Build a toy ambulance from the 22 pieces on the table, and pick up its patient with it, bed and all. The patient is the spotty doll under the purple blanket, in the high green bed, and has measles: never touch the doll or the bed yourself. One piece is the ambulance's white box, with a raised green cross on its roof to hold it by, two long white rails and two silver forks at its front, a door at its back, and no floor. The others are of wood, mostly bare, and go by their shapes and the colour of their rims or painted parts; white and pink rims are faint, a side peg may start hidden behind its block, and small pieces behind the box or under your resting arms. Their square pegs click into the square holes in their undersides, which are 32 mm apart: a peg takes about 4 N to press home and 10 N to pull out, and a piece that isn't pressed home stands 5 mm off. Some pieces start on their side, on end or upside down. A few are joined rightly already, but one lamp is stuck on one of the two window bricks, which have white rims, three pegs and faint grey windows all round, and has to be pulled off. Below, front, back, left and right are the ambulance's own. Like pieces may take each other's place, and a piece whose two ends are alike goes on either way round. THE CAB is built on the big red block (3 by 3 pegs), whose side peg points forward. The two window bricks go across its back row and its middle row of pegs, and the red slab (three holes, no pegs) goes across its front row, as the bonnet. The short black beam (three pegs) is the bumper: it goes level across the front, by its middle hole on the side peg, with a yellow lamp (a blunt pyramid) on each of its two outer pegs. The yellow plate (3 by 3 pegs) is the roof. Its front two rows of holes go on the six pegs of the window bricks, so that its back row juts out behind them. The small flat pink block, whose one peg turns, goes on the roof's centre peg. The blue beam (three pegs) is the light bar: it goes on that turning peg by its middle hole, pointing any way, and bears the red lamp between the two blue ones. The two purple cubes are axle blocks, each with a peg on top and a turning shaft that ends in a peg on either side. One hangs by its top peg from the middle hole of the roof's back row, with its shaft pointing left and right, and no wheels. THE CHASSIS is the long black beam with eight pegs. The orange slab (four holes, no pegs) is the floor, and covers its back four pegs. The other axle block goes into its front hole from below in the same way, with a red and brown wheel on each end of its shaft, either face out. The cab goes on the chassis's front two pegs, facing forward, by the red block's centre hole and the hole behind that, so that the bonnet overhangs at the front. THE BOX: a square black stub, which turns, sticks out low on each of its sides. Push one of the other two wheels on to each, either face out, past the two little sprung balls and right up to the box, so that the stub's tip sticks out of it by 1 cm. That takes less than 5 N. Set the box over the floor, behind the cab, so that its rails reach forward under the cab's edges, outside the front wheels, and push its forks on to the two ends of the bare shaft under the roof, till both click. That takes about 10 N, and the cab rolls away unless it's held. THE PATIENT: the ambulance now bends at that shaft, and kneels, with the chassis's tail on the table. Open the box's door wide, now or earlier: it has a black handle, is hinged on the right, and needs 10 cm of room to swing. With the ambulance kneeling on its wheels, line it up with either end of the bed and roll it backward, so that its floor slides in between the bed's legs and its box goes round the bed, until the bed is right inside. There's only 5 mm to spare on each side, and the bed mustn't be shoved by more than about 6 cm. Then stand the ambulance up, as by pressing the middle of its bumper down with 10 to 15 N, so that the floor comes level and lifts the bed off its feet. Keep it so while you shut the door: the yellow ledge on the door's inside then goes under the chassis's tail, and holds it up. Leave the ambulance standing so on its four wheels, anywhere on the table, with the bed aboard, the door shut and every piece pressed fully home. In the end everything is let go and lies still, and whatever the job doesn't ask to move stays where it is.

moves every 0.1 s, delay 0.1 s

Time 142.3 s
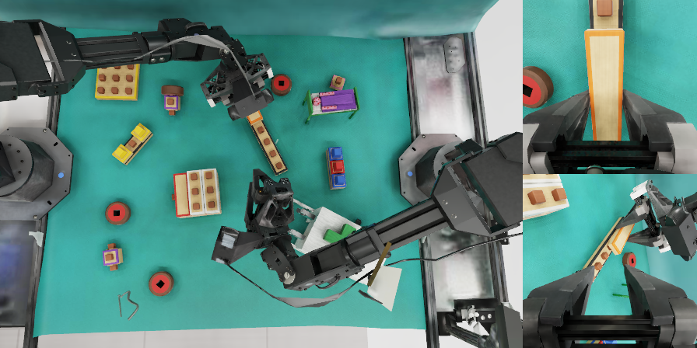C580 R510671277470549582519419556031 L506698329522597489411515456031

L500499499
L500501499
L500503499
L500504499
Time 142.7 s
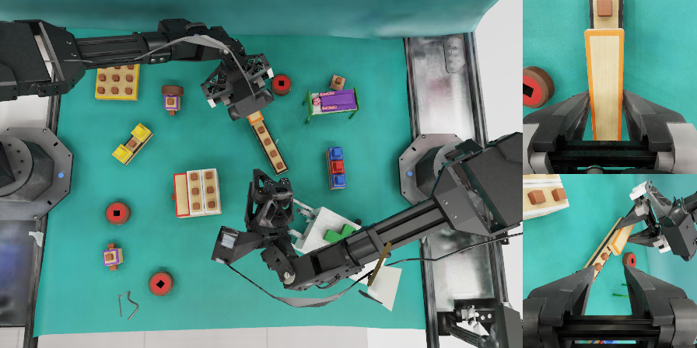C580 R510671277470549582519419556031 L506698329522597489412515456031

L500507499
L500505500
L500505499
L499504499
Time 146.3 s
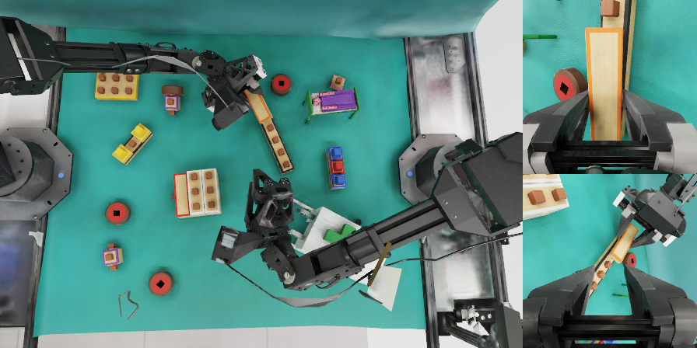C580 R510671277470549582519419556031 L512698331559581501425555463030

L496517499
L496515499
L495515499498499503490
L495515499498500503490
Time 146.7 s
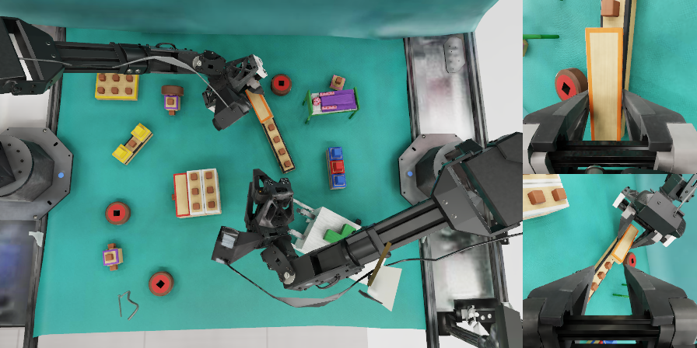C580 R510671277470549582519419556031 L512698331560580501426556463030

L495516498498500503490
L495516498498500503490
L495515498498500503490
L494515498498500503490
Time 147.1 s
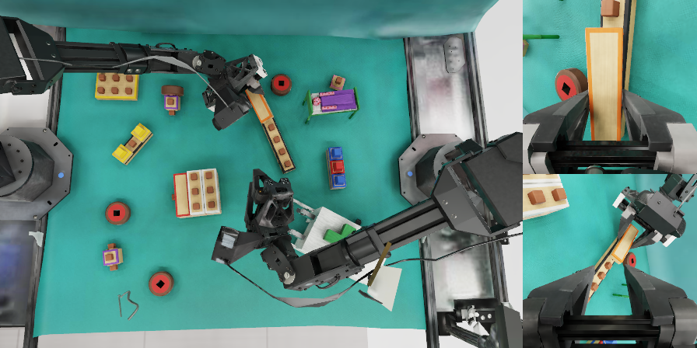C580 R510671277470549582519419556031 L512698331560580501426556463030

L495515498498500503490
L494515498498499503490
L497515497498500503490
L501514496499501502490
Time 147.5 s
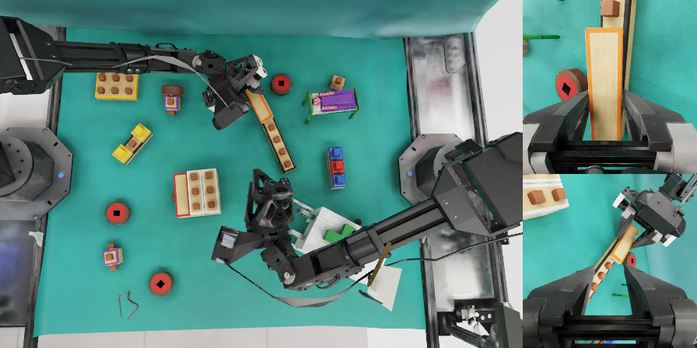C580 R510671277470549582519419556031 L513698331560580501426556463030

L502515496
L504514496499501501490
L507514494
L500500500500500500490
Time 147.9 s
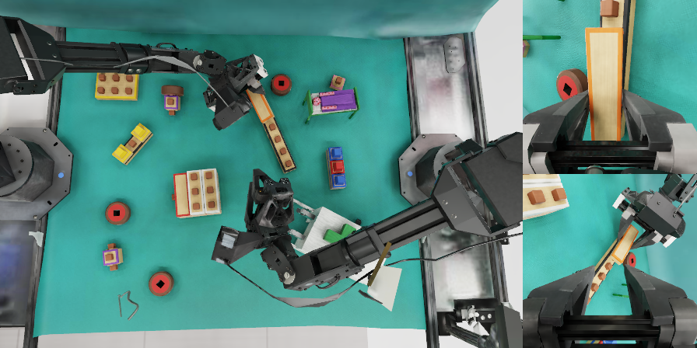C580 R510671277470549582519419556031 L513698331561579501426557463030

L500500500
L498500499
L498501499
L498501500
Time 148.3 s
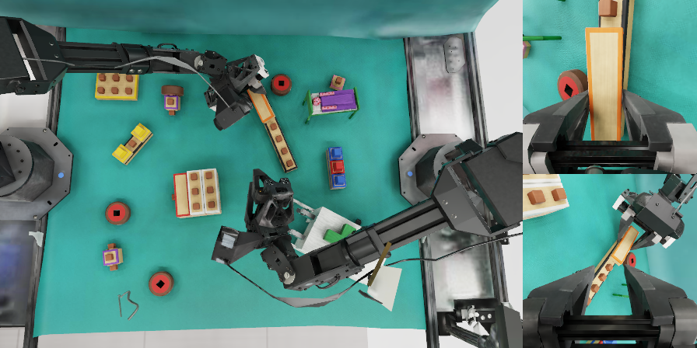C580 R510671277470549582519419556031 L514699331561579501426557464030

hold
L503488502500499499490
L507475503501499497490
L507472503501499496490
L508469503501500496490
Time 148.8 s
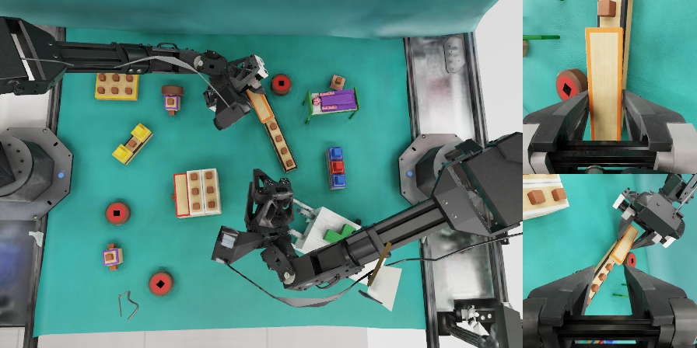C580 R510671277470549582519419556031 L513697331560580501426556463030

L512481501500501496490
L515493499499503497490
L518499498499503496490
L519502496499503496490
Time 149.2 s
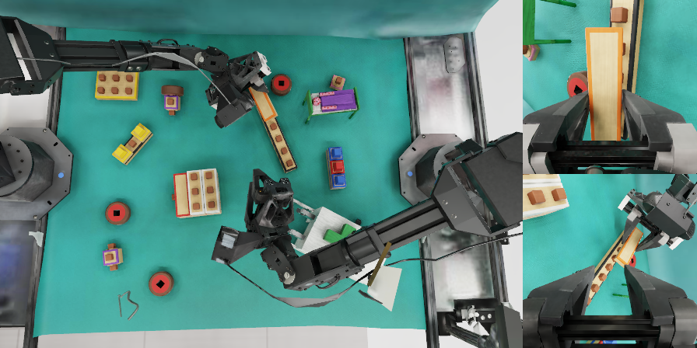C580 R510671277470549582519419556031 L516696331561579499426557464030

L519501495499503496490
L520501493498504496490
L520504491498505497490
L519505490498504497490
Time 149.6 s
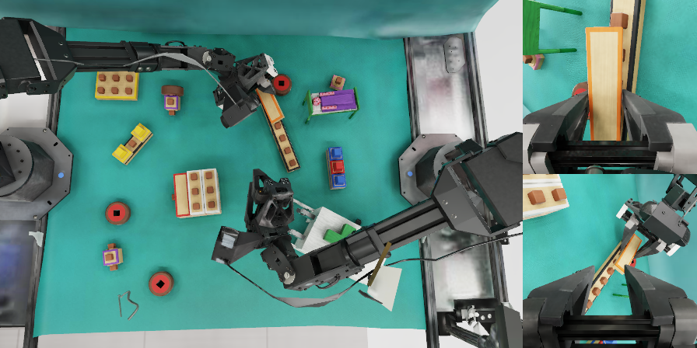C580 R510671277470549582519419556031 L520697331564577496427559466030

L514505491498503498490
L512507488498504499490
L512507489499504499490
L512509488498504500490
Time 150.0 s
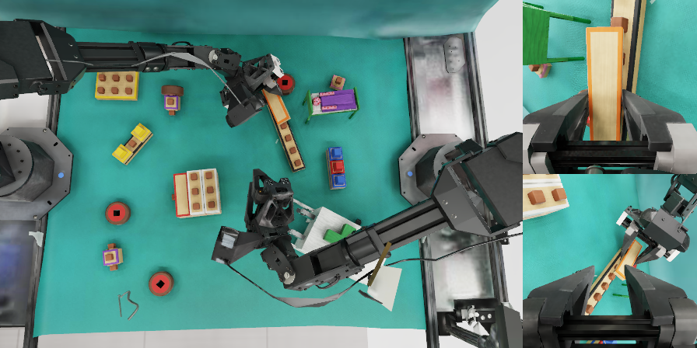C580 R510671277470549582519419556031 L524697330566574493428561467030

L510507489499503500490
L505510487499503501490
L501512487499503502490
L498515485498503503490
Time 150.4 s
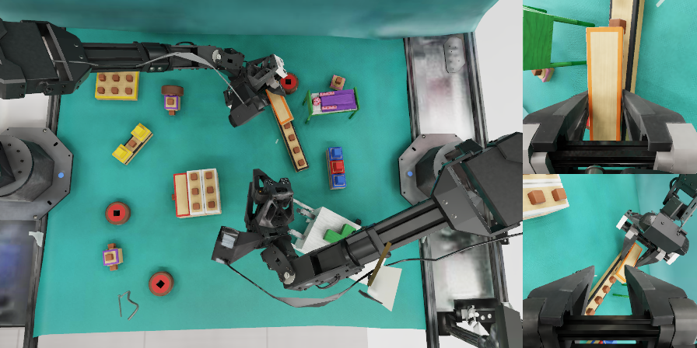C580 R510671277470549582519419556031 L525698330567574492429562467030

L498514485498503503490
L499513486498502503490
L499513486498502503490
L499512486498502502490
L499513486499503503490
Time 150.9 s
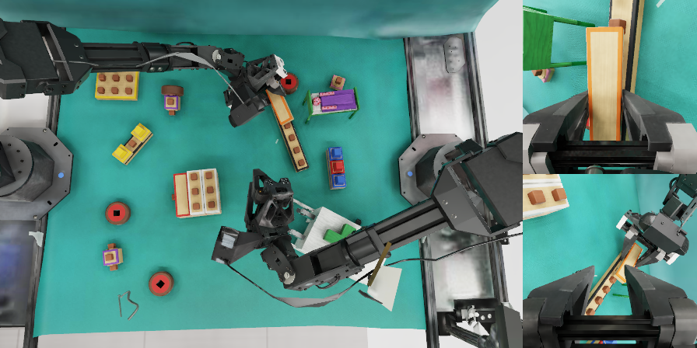C580 R510671277470549582519419556031 L525698330567574492429562467030

L499513486498503503490
L500512487498502503490
L499513486498502503490
L498513486498503503490
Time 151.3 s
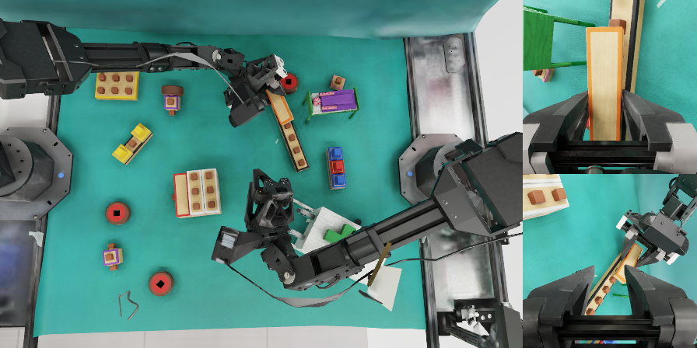C580 R510671277470549582519419556031 L525698330567574493429562467030

L499512486499503503490
L499513486499503503490
R504492494497501502500 L503499488499503501490
R508482487494502504500 L507486490500503499490
R514490497490507502500 L507481490
R518501508488510500500 L507475490
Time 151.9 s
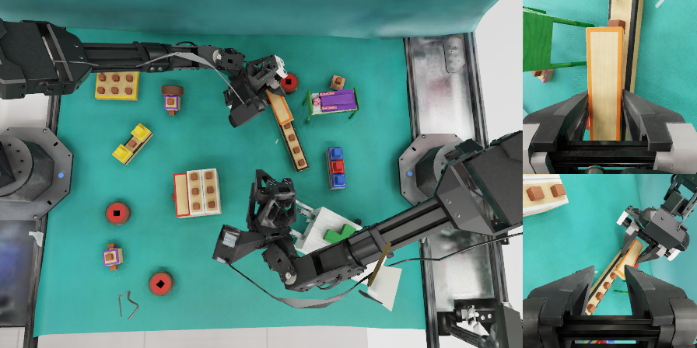C580 R511670276472552581520421558031 L525698330566574492428561467030

R520511518485513499520 L507467492501502497490
R521515526484515499520 L509458495502501496490
R521514525483516499512 L502458498501500497490
R521514521484515500500 L495463498500500499490
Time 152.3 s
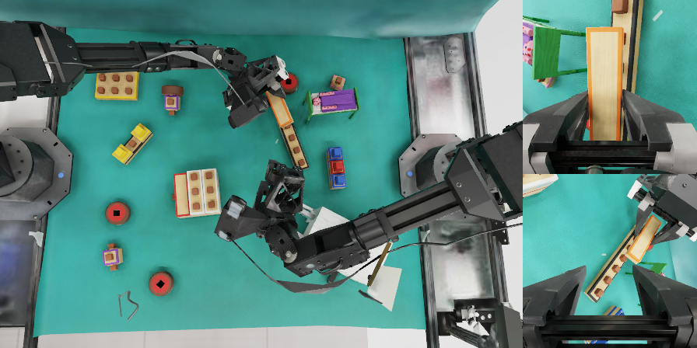C580 R518675282486567573530433568051 L525692327565575490426559467030

R521514517484515501500 L483470496499499500490
R521514515484516501500 L471478491499499502490
R520512512485515501500 L464487491498498503490
R518509511486514502500 L462492491498498503490
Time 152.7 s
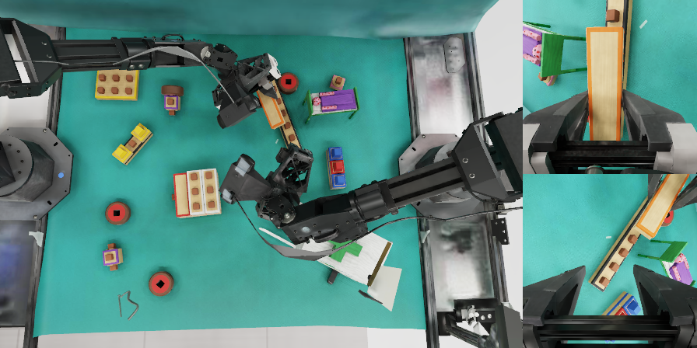C580 R524680288498580561543446572052 L516688323562578489424555467030

R514507507489511502500 L468493494498497502490
R514507506489511502500 L468495493498497502490
R514507505488512502500 L466497492499498503490
R513505504490511502500 L469497493499498502490
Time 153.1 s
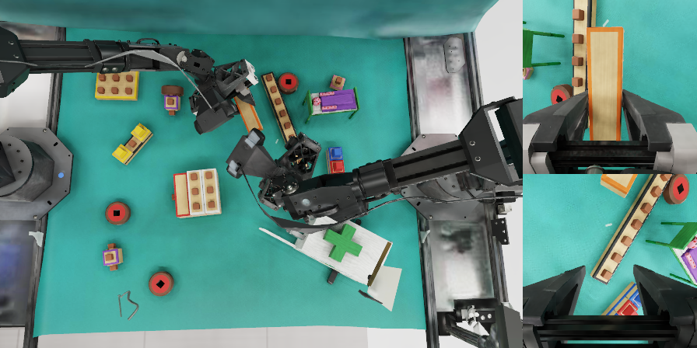C580 R528683290504587549554457573052 L504689319557581487422550463030

R513506505489512503500 L468499493499498502490
R514506503488513503500 L466500492498498502490
R511505502491511502500 L475498494
R511504503490512503500 L487499497499499501490
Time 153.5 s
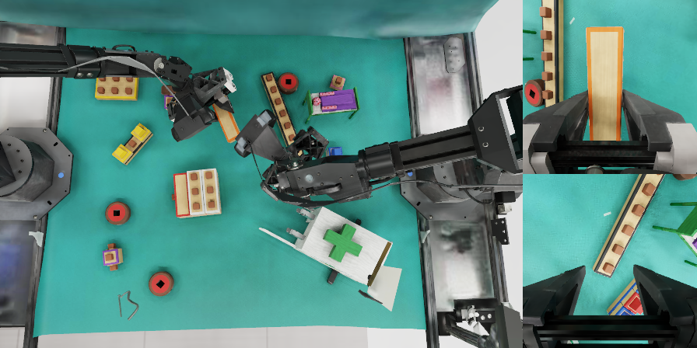C580 R530684292507592539563466569052 L494691316555583487420547462030

R512505502488514504500 L496501499499499501490
R512505502487516506500
R512505503487518505500
R510503501487517506500
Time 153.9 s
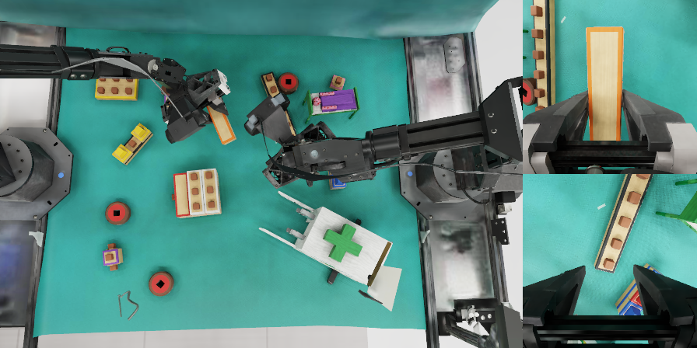C580 R534686293507597523578480560052 L491691315554583486420546462030

R509503501487517506500
R508503501487517506500
R507503501488517506500
R506509500491514504500
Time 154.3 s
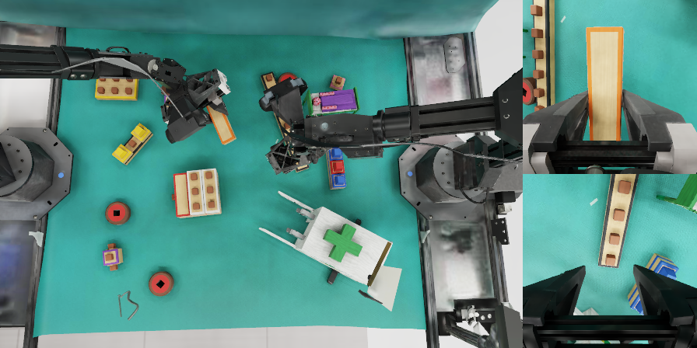C580 R535687294503600508589493545052 L491691315554583486420545461030

R504512499493509503500
R504514499495506502500
R504514499496504501500
R505515498497503499500
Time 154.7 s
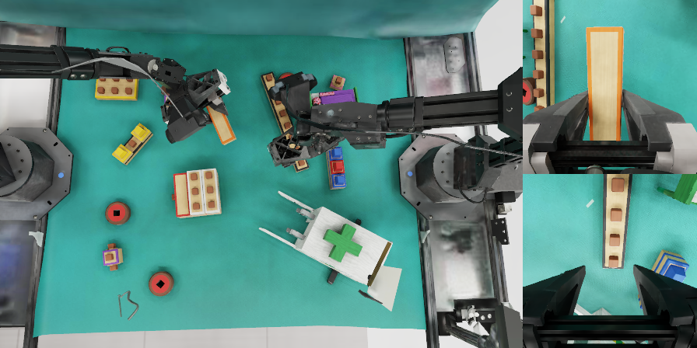C580 R535689295499600502593500537052 L491691315554583486420545461030

R505514499497503499500
R505514498498502499500
R505514499
R505513498
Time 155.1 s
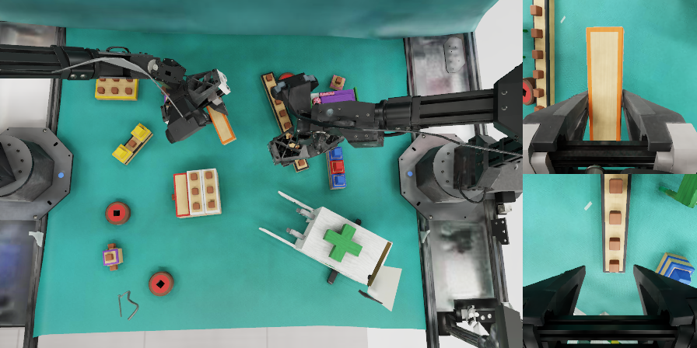C580 R535692295499600501594501535052 L491691315554583486420545461030

R505510498
R504507497
R505506498
R505506498
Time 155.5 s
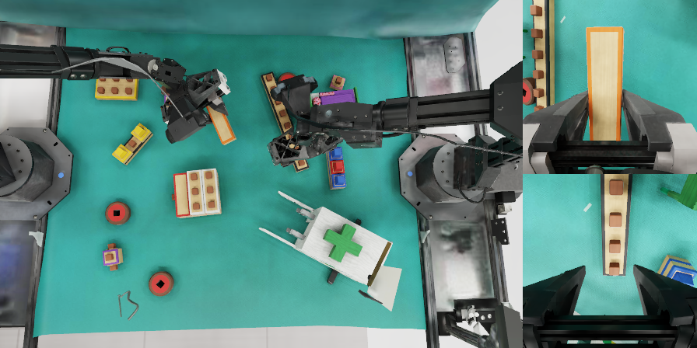C580 R536693295499600501594501535052 L491691315554583486420545461030

R504505498
R503503499
R502501499
hold
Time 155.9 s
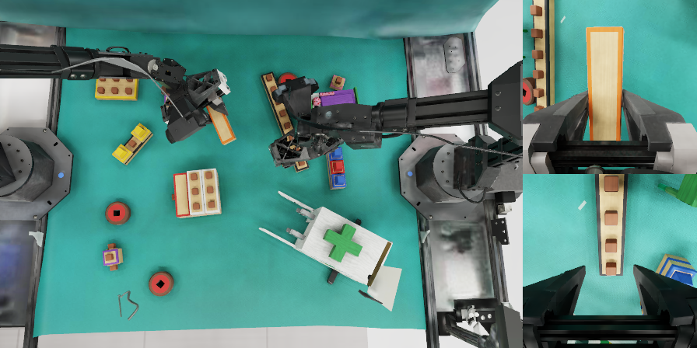C580 R537694295500600500594500534052 L491691315554583486420545461030

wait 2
R500508500 L487493498501499500490
R501517500 L474486496501498499490
R501515500 L475488496
R501513500 L470494494500498501490
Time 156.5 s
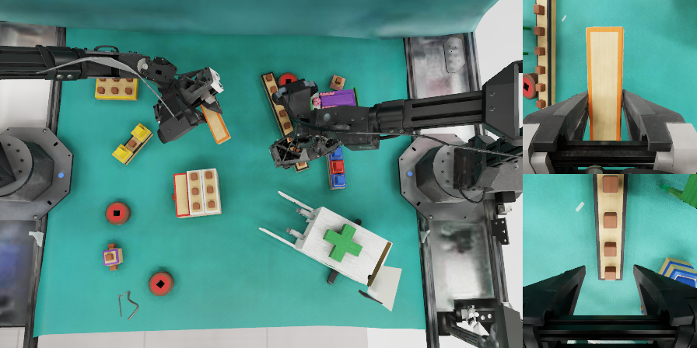C580 R537698295500600500594500534052 L486687315555582488422547460030

R501512500 L464498490499498502490
R500511500 L463500489499498503490
R500510500 L462504488499498504490
R500509500 L460509485498498505490
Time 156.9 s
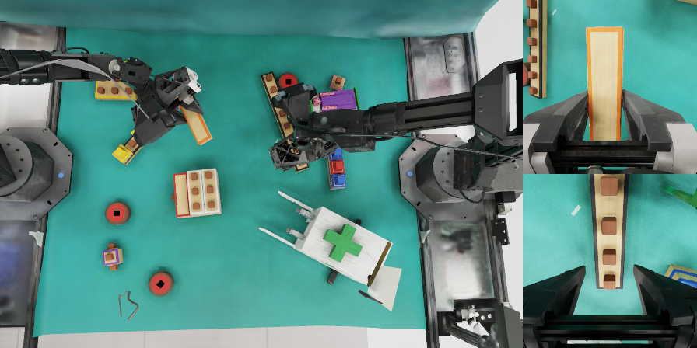C580 R537701295500600500594500534052 L477685313555583489422546458030

R500508500 L461511485497498505490
R500506500 L462513485497498505490
R501506500 L460516483497498506490
R501504500 L467514485497498505490
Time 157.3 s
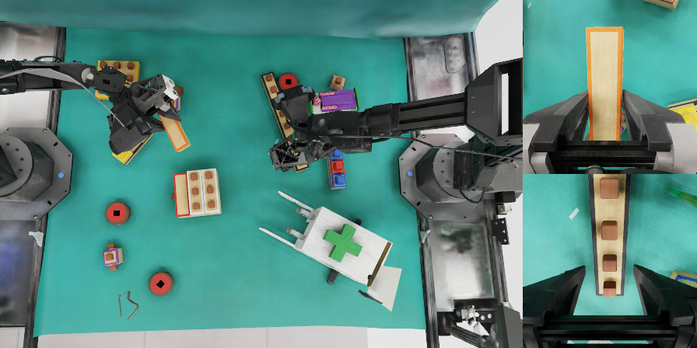C580 R537704295500600500594500534052 L463687308552585489422542454030

R500503500 L479512490497499504490
L489511494498500504490
L493510495498501503490
L494509496498501503490
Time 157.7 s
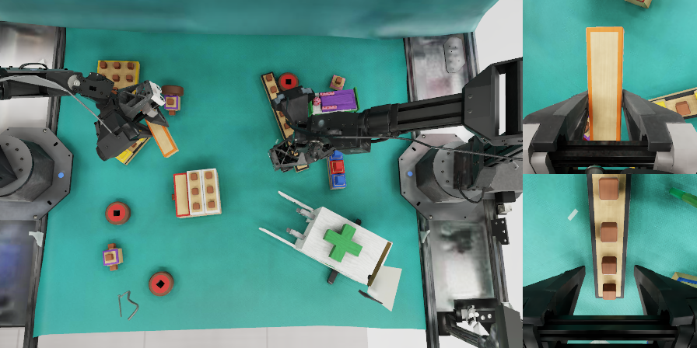C580 R537705295500600500594500534052 L459688306551586489422540453030

L495509496499501503490
L495509497
R501500500500501499460 L495509496
R501500500500501499460 L496507497
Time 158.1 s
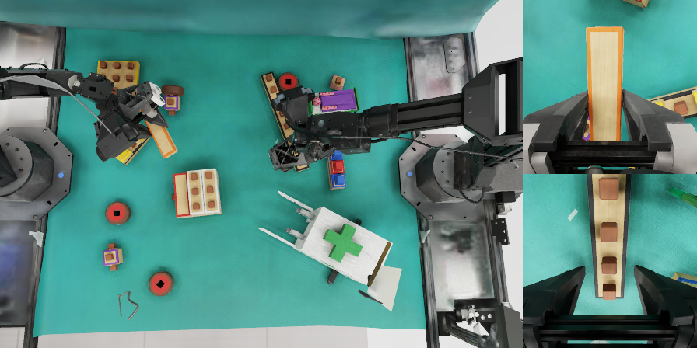C580 R537705295500600500594500534045 L459688306550586488421539453030

R500500500500500500462 L497505498
R499500500500500500470 L498503498
R499499501500500500470
R499500500500500500470
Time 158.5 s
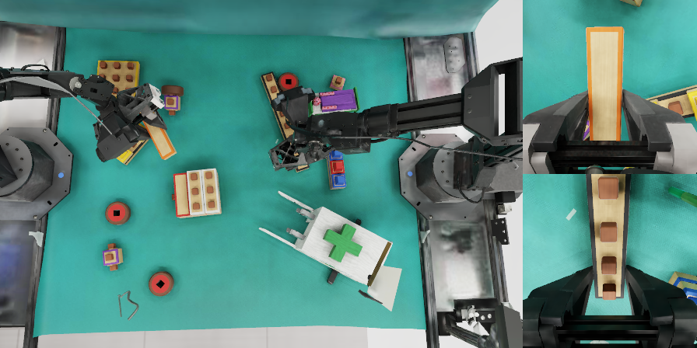C580 R537705294501600500594499534031 L458690306548587488420538453030

R493486500500500502490
R486473500500499503490
R483470500501499504490
R471475500501496504490
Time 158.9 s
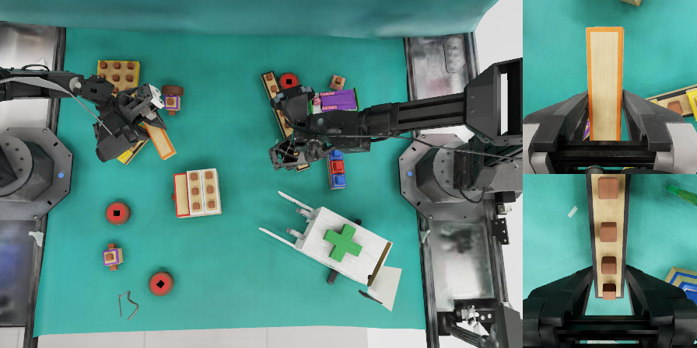C580 R536701294501600499594499534031 L458690306548587488420538453030

R461480498500493503490
R466486497500493502490
R464490495500493501490
R458491494501492502490
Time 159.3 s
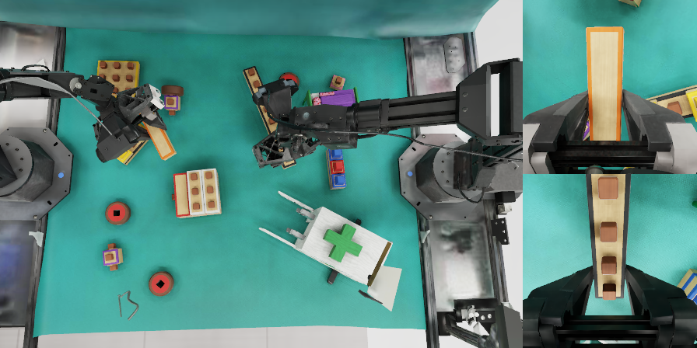C580 R527697295500600499592500538031 L458690306548587488420537453030

R455491493501491502490
R466491494501493502490
R472497494500493502490
R474501494500494503490
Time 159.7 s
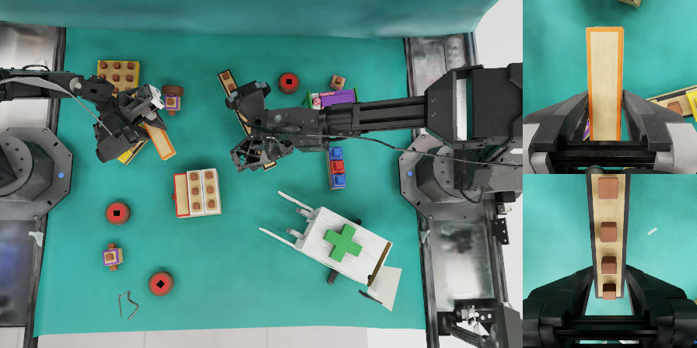C580 R515697293501600499589499545031 L458690305548587488420537453030

R475502494500495503490
R477500493500495503490
R480498494500495503490
R484496495501496503490
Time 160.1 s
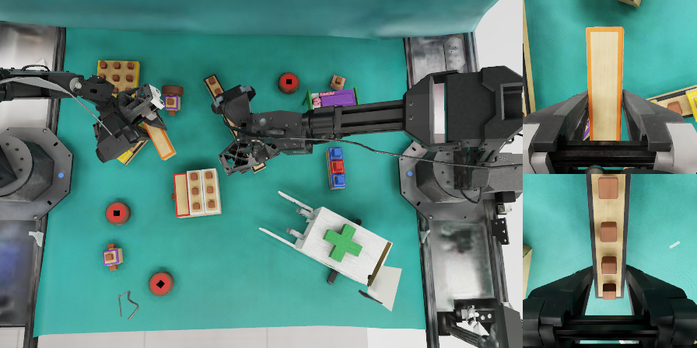C580 R510700292501600499587499549031 L458690305548587488420537453030

R491497496501498502490
R494498496
R496498497500498502490
R499500497
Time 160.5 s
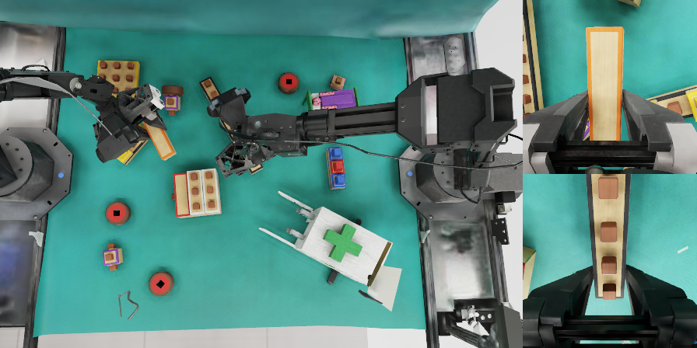C580 R509701292501600499587499550031 L458690305548587488420537453030

R499499497500499501490
R499498498
R500498499
R499497498
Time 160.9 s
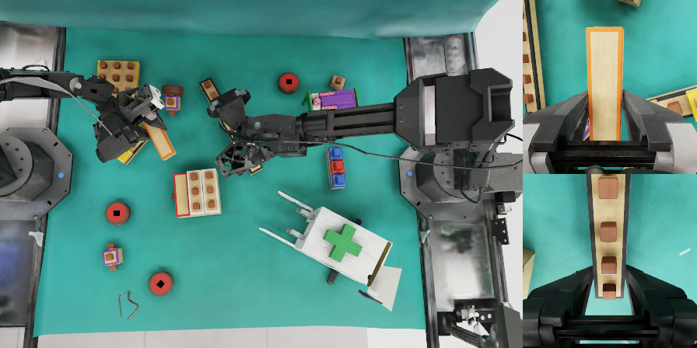C580 R509702292501600499587499550031 L458690305548587488420537453030

R498496498
R498496498
R499496499
R499496498
R498496498
R498496499
R498496499
R499496499
R499496499
R499497499
R499498500
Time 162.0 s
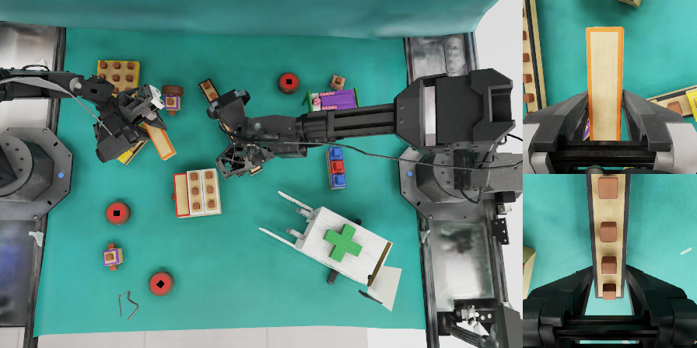C580 R509702292501600499586500551031 L458690305548587488420537453030

R500499500
hold
hold
hold
hold
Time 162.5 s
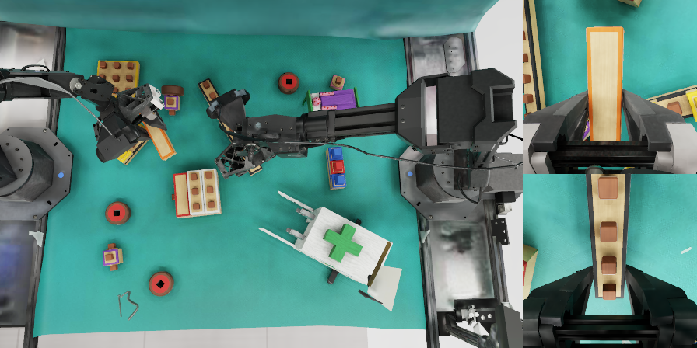C580 R508702292500600499586500551031 L458690305548587488420537453030

hold
R497502500
R493504498501500501490
R497507499501500500490
R501512498501500499490
R502512498
R503513499
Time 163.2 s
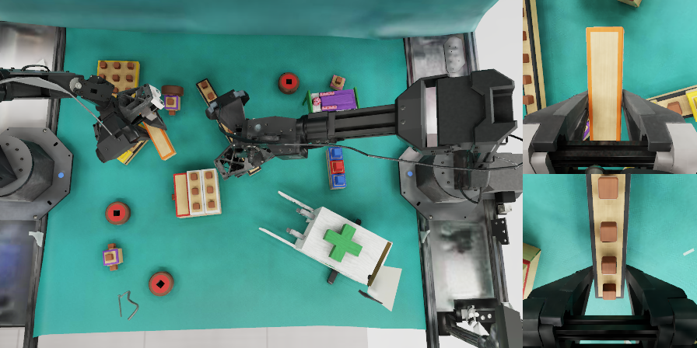C580 R508702291499600501586501552031 L458690305548587488420537453030

R503511501500501497518
R503511501500501497518
R503510501500501497515 L507487503500496497490
R502510500 L514473505500493494490
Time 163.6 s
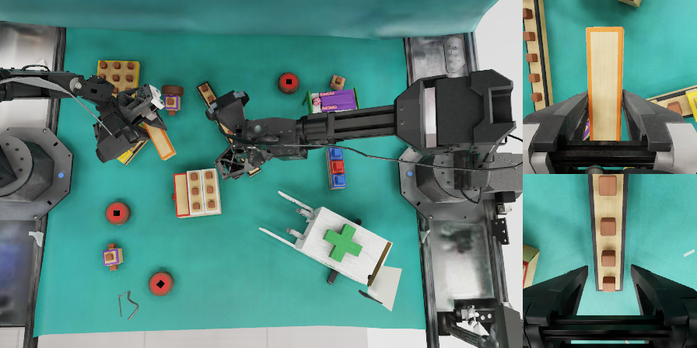C580 R508702291499600501586500552047 L458690305548587488421537451030

R502509501 L515472506501494494490
R498499501500501500500 L517465505501493493490
R492485501500501503500 L518458503500490492490
R491474501500501503500 L518451502499488490490
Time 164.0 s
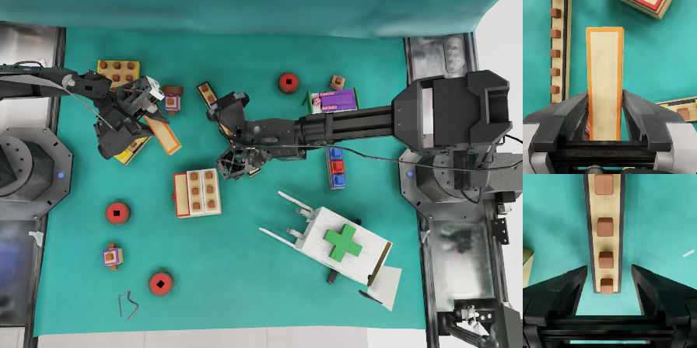C580 R509703291501600501586498551047 L462680306555583492430541441030

R492467501500501503500 L517449501499487490490
R494464500500501503500 L516463501496487494490
R496465500500500504500 L517475501494487498490
R507466499500500504500 L516498502492488505490
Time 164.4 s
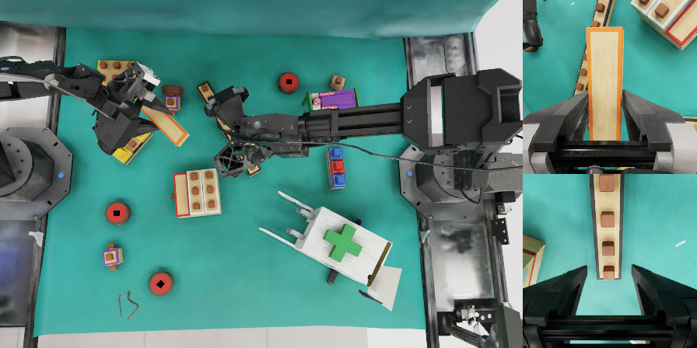C580 R508695291501600501586499551047 L467668306561579497445540427030

R516467499500500503500 L516515502491490509490
R527470498500500503500 L514525502492492511490
R532471497500500504500 L513527502492492511490
R525477498500500504500 L511519502495494508490
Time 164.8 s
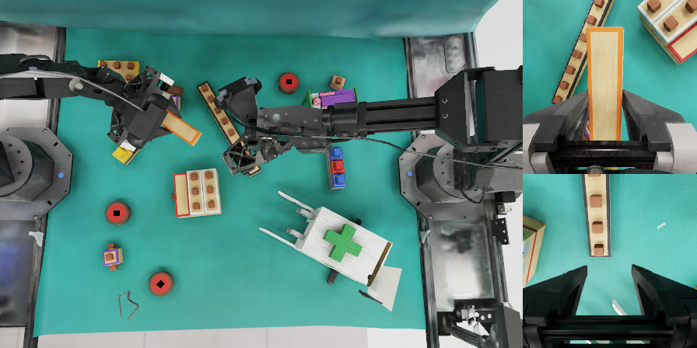C580 R516684291497600501586502551047 L470676305550587494451522416030

R526480497500500504500 L511521501495493509490
R532482497500500504500 L511527500494492511490
R523486497500500504500 L509519501497495507490
R512497498500500501500 L508522500497495508490
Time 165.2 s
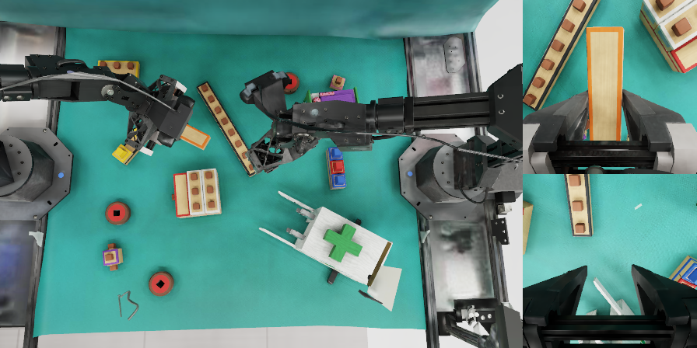C580 R524678291492600502586506551047 L472685304540591491456510411030

R504505499 L509527500496493509490
R502505498 L508519501497495507490
R502504499 L507522500499496505490
R501503499 L507527500499496504490
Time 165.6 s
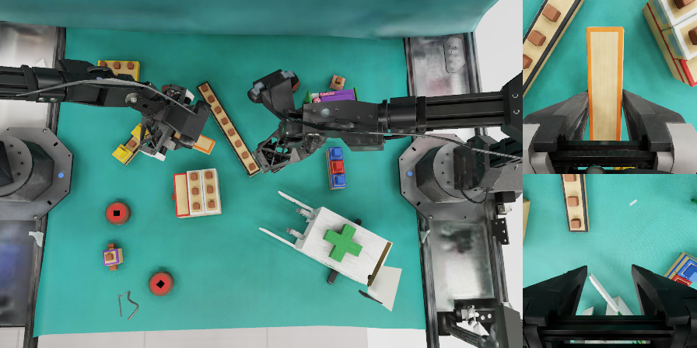C580 R525678291491600502586507551047 L473694303530595489463501407030

R501504499 L507521501500497502490
R501503499 L503513501500499501490
R501503499 L500509501
R500502499 L501508501
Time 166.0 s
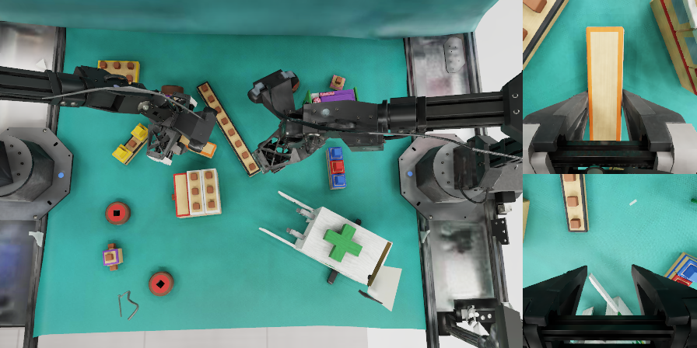C580 R525678290491600502586507551047 L473702303526596488466497406030

R500502499 L500508501
R501502500 L500507501
L500507501
L498507501
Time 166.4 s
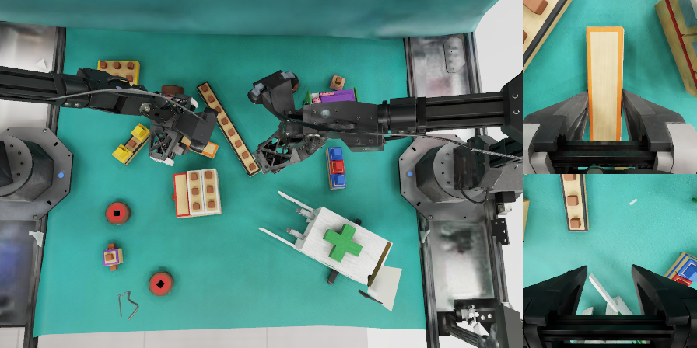C580 R525678290492600502586506551047 L474704303528595488467498406030

L496506500
L495506500500501502519
L496506499500502502519
L496506500501502502516
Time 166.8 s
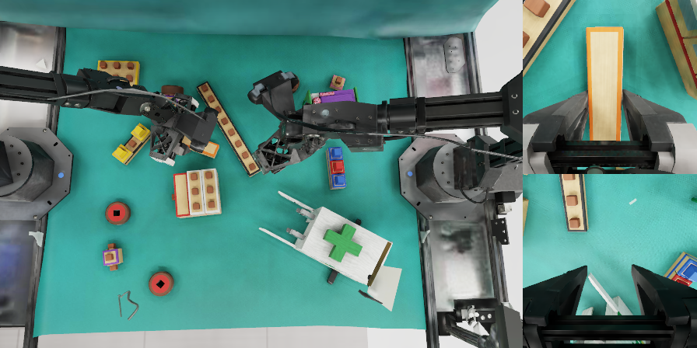C580 R526678290492600502586506551047 L474704302528595488467498406045

L500500500500500500500
hold
L499500500
hold
